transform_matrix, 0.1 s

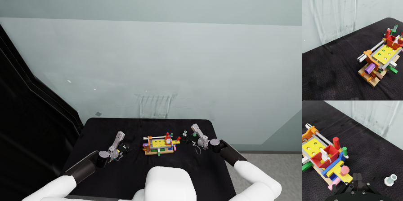R 553 -188 167, 54 67 -50, 77 -63 -1, 0. L 434 235 178, 66 -43 -62, -54 -84 0, 0. Camera -79 65 1197, 70 2 -71, 5 -100 3
right matrix: 0.327 0.774 0.542 0.553 0.383 -0.633 0.673 -0.188 0.864 -0.012 -0.503 0.167; gripper: 0.000
left matrix: 0.520 -0.541 0.662 0.434 -0.333 -0.841 -0.426 0.235 0.787 0.001 -0.617 0.178; gripper: 0.000

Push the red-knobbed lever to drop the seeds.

right matrix: 0.299 0.806 0.511 0.553 0.391 -0.592 0.705 -0.192 0.870 -0.011 -0.492 0.153
left matrix: 0.521 -0.541 0.660 0.434 -0.333 -0.841 -0.427 0.235 0.786 0.002 -0.618 0.177
